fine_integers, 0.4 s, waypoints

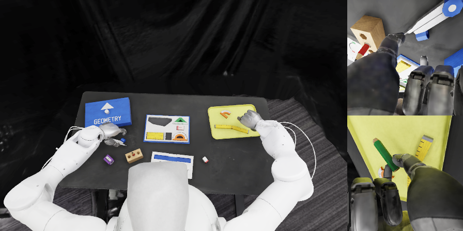R 558 -447 65, 46 -23 -86, -72 -67 -20, 10, tips -40 -87 194, -40 -103 194, -22 -77 99, -3 -78 93, 16 -85 82. L 456 266 61, -5 -13 -99, 95 -31 -1, 50, tips -53 64 200, -53 122 199, -28 75 100, -8 77 94, 9 86 86. Camera 78 -28 1154, 43 -1 -90, -1 -100 0
55770,-44734,6537,27304,-12779,8290,1003,-3986,-8743,19359,-3991,-10339,19409,-2231,-7712,9866,-268,-7807,9299,1593,-8499,8247,45568,26632,6113,24778,17972,-1756,4987,-5325,6354,19972,-5346,12246,19878,-2758,7488,9992,-788,7692,9401,940,8591,8619

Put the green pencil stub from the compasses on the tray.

55352,-46762,5602,26762,-10325,9972,5,-4005,-8712,19378,-3990,-10338,19408,-2234,-7718,9860,-269,-7809,9297,1592,-8500,8246,45561,26641,6116,24771,17974,-1750,5185,-5313,6379,19968,-5331,12210,19874,-2758,7488,9991,-778,7676,9419,935,8599,8612
